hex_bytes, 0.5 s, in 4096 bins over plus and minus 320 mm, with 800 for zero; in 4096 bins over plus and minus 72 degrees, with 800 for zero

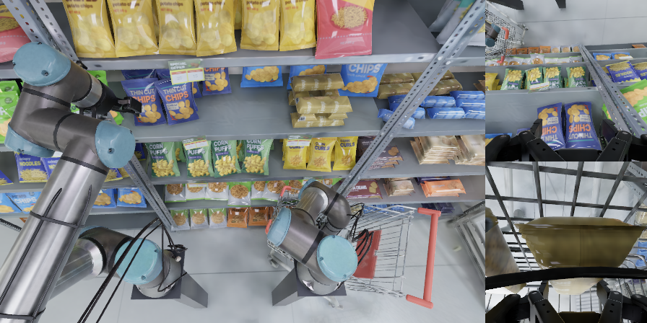R 546 1619 452, 71 67 -23, 32 -2 95, 72. L -343 569 521, 1 89 45, -100 1 1, 88. Camera 877, 1 85 53, 100 -1 0

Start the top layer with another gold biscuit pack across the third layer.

8038018018038037FD543800800800800800800000
